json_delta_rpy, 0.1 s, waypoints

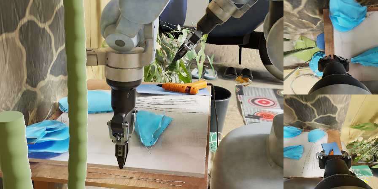R 328 -219 108, 64 3 -76, 5 -100 0, 87. L 349 321 17, 3 1 -100, 1 -100 -1, 12. Camera 130 1038 439, 22 -91 -34, -97 -24 0

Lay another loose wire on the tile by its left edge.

{"right": {"position": {"x": 18.2, "y": 4.4, "z": -8.6}, "rotation": {"roll": -1.9, "pitch": 15.5, "yaw": -2.9}, "grip": 0.68}, "left": {"position": {"x": -0.4, "y": -46.5, "z": 18.5}, "rotation": {"roll": -0.7, "pitch": 0.0, "yaw": -0.6}, "grip": 0.14}}
